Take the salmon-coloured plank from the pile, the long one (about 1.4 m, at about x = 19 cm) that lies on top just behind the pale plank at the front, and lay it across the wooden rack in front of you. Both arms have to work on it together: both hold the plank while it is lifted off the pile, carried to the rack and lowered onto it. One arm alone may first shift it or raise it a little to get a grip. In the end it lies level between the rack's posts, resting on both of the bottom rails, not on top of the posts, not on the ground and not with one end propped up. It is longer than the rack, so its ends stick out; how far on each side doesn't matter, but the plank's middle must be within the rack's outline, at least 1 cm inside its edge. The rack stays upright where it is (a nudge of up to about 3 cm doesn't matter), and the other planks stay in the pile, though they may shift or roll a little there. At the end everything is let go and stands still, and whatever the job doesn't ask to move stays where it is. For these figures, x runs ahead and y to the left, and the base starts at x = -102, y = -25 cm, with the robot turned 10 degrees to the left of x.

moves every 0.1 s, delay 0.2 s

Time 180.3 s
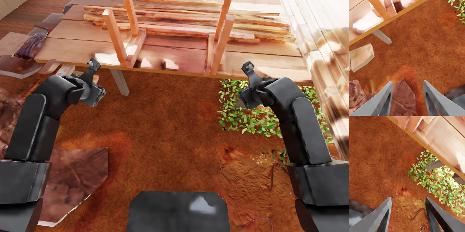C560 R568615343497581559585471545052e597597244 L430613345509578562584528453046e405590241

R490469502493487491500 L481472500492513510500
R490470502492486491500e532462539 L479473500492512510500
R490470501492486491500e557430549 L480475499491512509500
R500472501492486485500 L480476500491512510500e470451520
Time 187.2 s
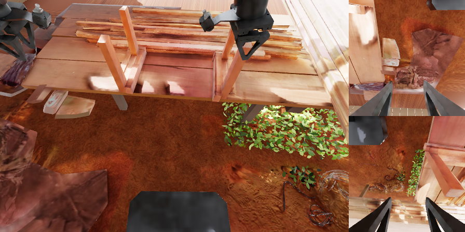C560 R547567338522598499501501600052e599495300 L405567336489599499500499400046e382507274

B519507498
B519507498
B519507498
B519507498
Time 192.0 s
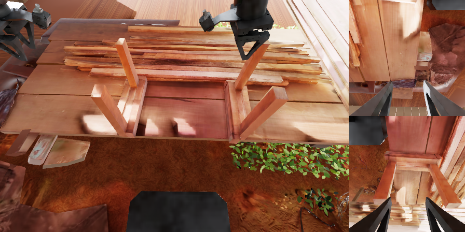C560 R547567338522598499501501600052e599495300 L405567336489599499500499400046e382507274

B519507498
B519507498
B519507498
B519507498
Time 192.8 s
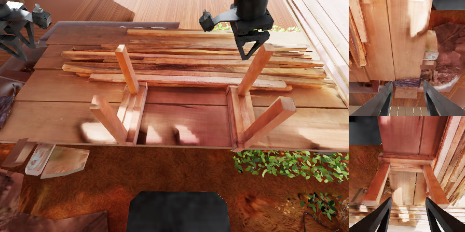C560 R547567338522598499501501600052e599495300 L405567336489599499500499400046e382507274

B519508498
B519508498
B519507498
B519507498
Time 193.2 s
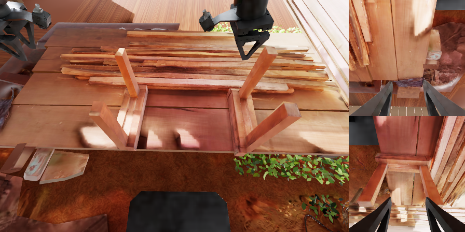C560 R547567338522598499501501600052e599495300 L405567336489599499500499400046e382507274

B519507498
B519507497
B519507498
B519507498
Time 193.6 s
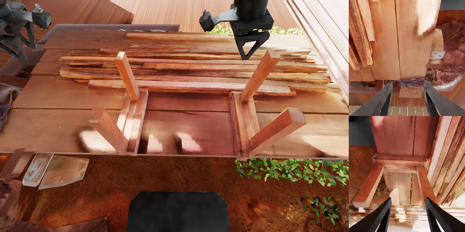C560 R547567338522598499501501600052e599495300 L405567336489599499500499400046e382507274

B519507498
B519507498
B519507498
B519507498
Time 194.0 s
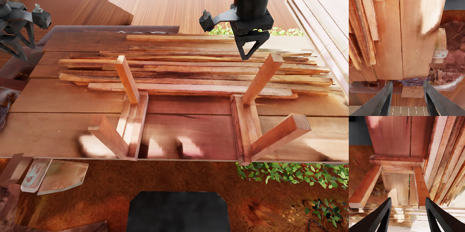C560 R547567338522598499501501600052e599495300 L405567336489599499500499400046e382507274

B518507497
B518507497
B518507498
B519507498
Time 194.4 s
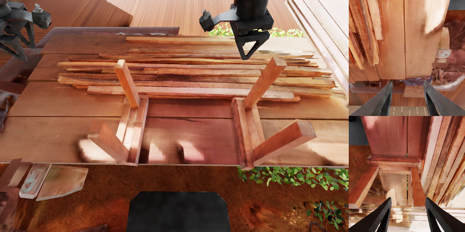C560 R547567338522598499501501600052e599495300 L405567336489599499500499400046e382507274

B519507498
B519507498
B519507498
B519507498
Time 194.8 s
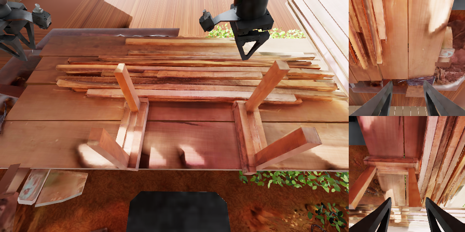C560 R547567338522598499501501600052e599495300 L405567336489599499500499400046e382507274

B519507498
B519507498
B519507498
B519507498
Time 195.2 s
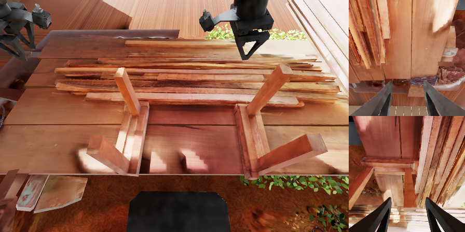C560 R547567338522598499501501600052e599495300 L405567336489599499500499400046e382507274

B519507498
B519507498
B519507498
B519507498
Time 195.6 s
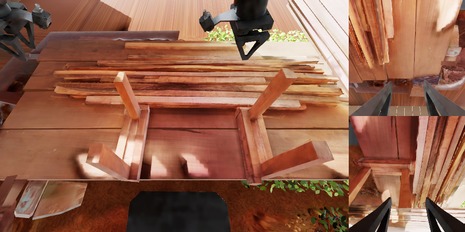C560 R547567338522598499501501600052e599495300 L405567336489599499500499400046e382507274

B519507497
B519508498
B519508498
B519508498
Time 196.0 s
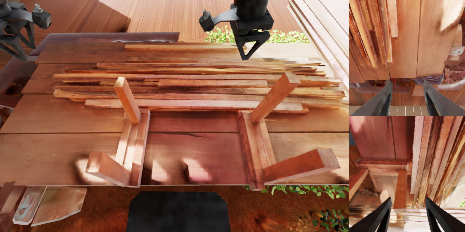C560 R547567338522598499501501600052e599495300 L405567336489599499500499400046e382507274

B519507498
B519507497
B519507498
B519507498
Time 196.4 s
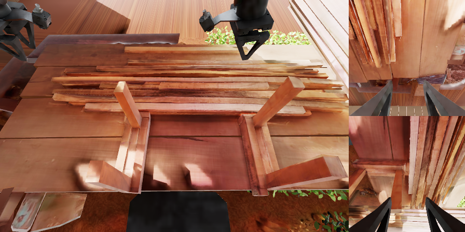C560 R547567338522598499501501600052e599495300 L405567336489599499500499400046e382507274

B519507498
B519507498
B519507498
B514506498
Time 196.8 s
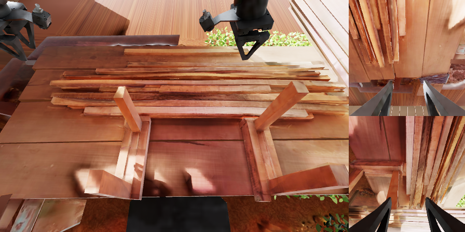C560 R547567338522598499501501600052e599495300 L405567336489599499500499400046e382507274

B509504499
B505503499
hold
hold
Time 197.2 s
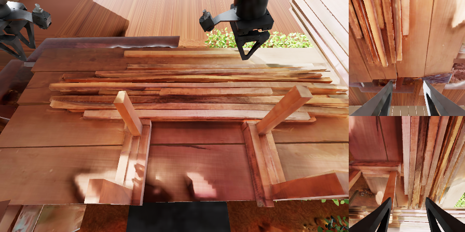C560 R547567338522598499501501600052e599495300 L405567336489599499500499400046e382507274

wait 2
R502512503 L497512505
R503523505 L495523510
R505541507500501501500 L494543513498500498500
R505551508e488515509 L491559512497500499500e510538516
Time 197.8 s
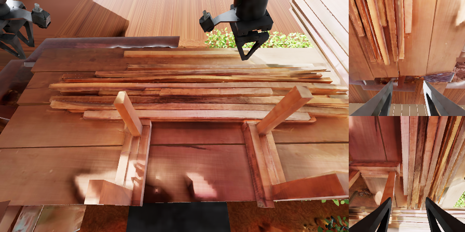C560 R547568339521598500501500600052e599496301 L404567339488599502499502400046e383509275

R506556506498501501500e484516511 L492563512497499497500e511545514
R508553507 L494558511498499497500
R504553505499502500500 L498561509499498496500
R503557503 L502565505498498495500
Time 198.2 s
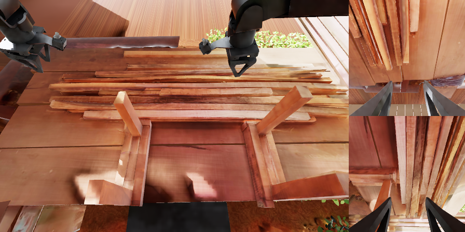C560 R549587342519598501501499600052e596503304 L399586345485599501496501400046e386522280

R502556502499501500500 L503560502498500496500
R502554502 L506560502498500496500e516511514
R502547501499501500500e493538502 L501555496497501500500e516505515
R501541501e494535501 L493547491496501503500
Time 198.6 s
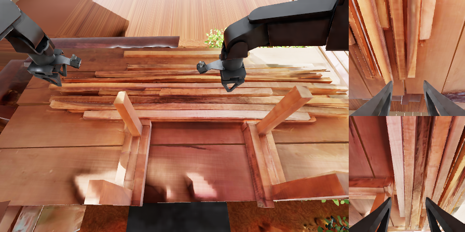C560 R550608344518598500502499600052e592516307 L399609350491600503497503400046e392536284

R498530501499502502500 L493533494
R497520503 L497528494
R498509503 L499522492497500501500
R498505501 L498515491496499501500
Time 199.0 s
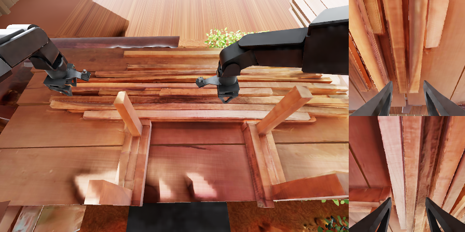C560 R551623344518598499503500600052e590527307 L398624351490599503496502400046e397538289

R498502500 L498509493
R498502500 L498507494
R497502500 L500506495
R497502500 L500506495
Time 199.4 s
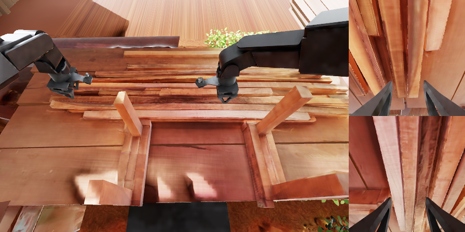C560 R552624344518598499504500600052e589528307 L398626350490599501497501400046e398539290

R498502500 L500506495
R499502499 L500506496
L500504498
L500502499
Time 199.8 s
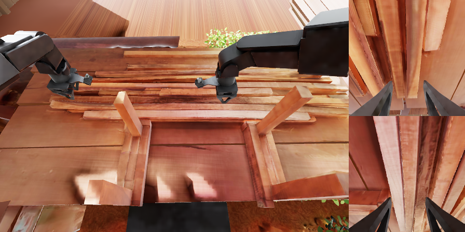C560 R551624344518598499504500600052e589528307 L398627349490599500497500400046e398539289

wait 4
R500513503500499502500 L500514496
R499523505500498503500 L500524494
R501527505500500502500 L499529489499501501500
R502516504 L498518493
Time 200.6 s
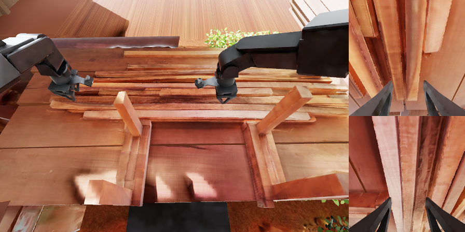C560 R550627345515599500502500600052e588529307 L398629349490600501497500400046e399540289

R503511503 L497512498
R502511503 L497511502
R501514500 L499513500
R500513499 L498513499
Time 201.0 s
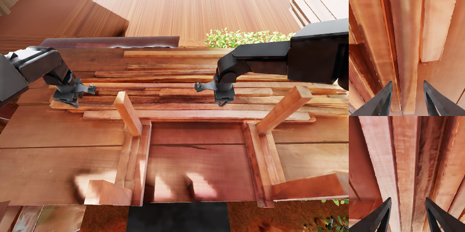C560 R550633346513599501502499600052e586534308 L398637347490599500496500400046e400544289

R502510500 L497511499
R503506501 L497507499
R502506501 L497506499
R502508501 L497507500
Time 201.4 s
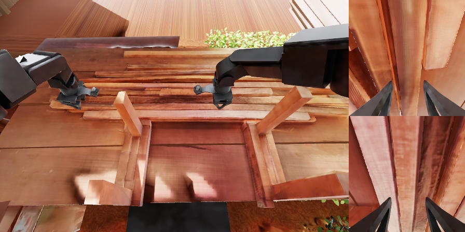C560 R550637346513599500502499600052e584536308 L398641347490599500496500400046e403546291

R501510499 L498509499
R502508499 L499508499
R502504500 L498505499
R502502501 L497502499
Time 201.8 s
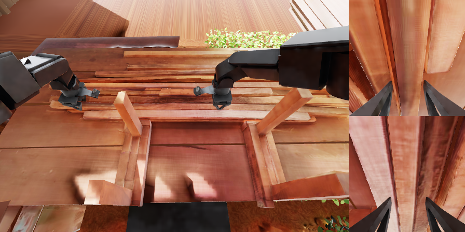C560 R550639346513599500502499600052e583538308 L398643347490599500496500400046e404547292

R501502501 L498502499
R501502501 L498502499
L498502499
L498502499
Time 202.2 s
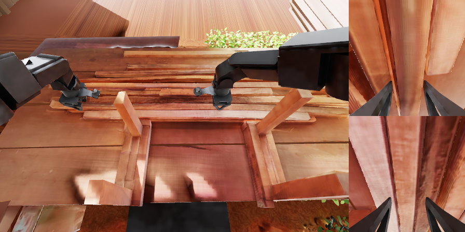C560 R550640346513599500502499600052e583538308 L398643347490600500496500400046e405547292

L498502499
L498501499
L498501499
hold
L498501499
L498501499
L498501499
L498501499
L498501499500499500460
L498501499500498500460
L500501499500498499469
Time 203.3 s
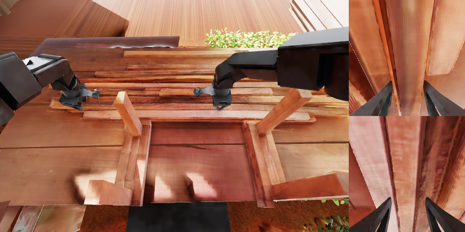C560 R550640346513599500502499600052e582538308 L398644347490599500496500400039e405547292

L501501501500499499472
L500496500500499500472
L499490500500499501472
L501480502
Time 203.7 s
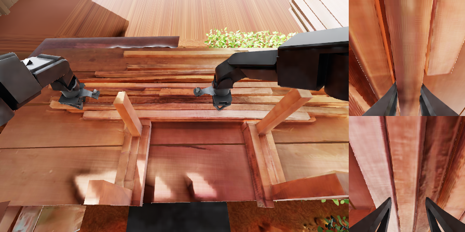C560 R550640346513599500502499600052e582538308 L398644346489599500497499400029e405547292

L500472503502500501490
L500467507503501502490
L500468508503501501490
L501478508
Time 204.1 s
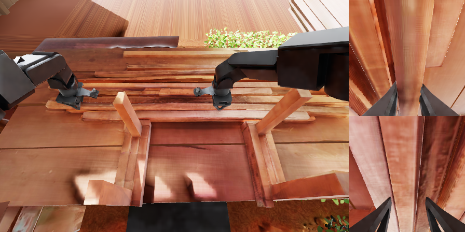C560 R550640346513599500502499600052e582538308 L398639344486599497498497400029e401546290

L500485509503501499490
L501488509
L500487509
L500487510503501500490
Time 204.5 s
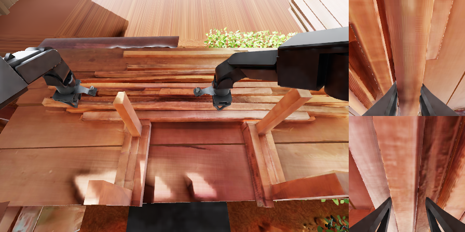C560 R550640346513599500502499600052e582538308 L398635344485599497498496400029e399545288

L501488510
L501489509
L501492507
L501496504
L501499502
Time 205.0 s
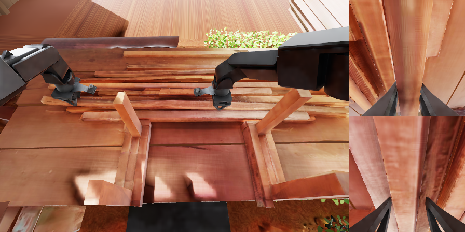C560 R550640346513599500502499600052e582538308 L397633345485599498497498400029e398544288

hold
hold
R500501498500500500460
R500501497500500500460
R500500497500500500462
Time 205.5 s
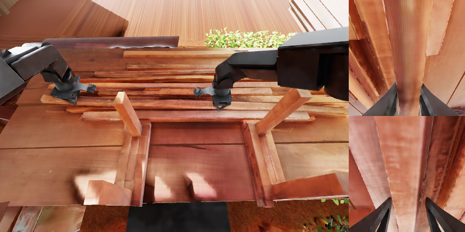C560 R550640346513599500502499600045e582538308 L397632345485599499497498400029e398543288

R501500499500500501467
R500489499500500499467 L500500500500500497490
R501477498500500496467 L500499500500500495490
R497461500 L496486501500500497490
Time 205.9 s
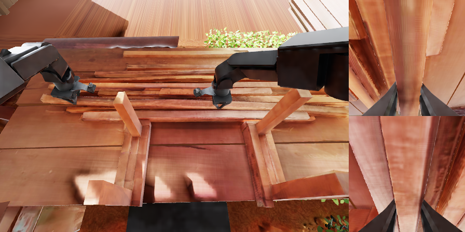C560 R550640346514599500502500600034e583537308 L398632346486599499497499400029e398543287

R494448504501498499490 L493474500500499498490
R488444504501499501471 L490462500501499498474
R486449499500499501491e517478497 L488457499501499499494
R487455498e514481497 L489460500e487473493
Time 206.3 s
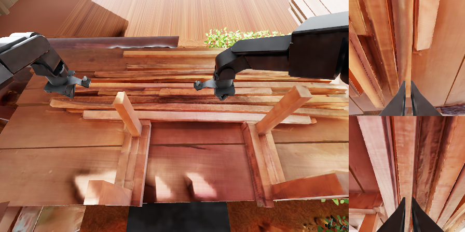C560 R550626346520598499502500600005e586530308 L396624346489599498497498400004e395538287

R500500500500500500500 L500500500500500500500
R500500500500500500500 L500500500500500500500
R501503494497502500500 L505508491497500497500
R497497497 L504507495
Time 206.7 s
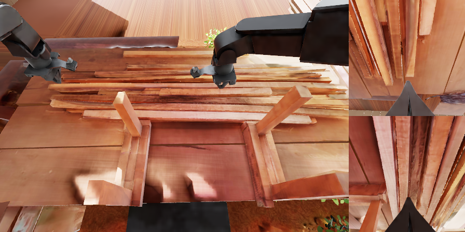C560 R547614347520598500501499600000e589524308 L394609349490599503498502400000e391530284

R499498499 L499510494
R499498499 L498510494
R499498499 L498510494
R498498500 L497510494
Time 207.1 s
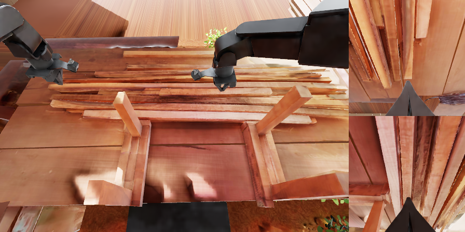C560 R547615345520598498503502600000e588525308 L395609348492600501497501400000e391530284

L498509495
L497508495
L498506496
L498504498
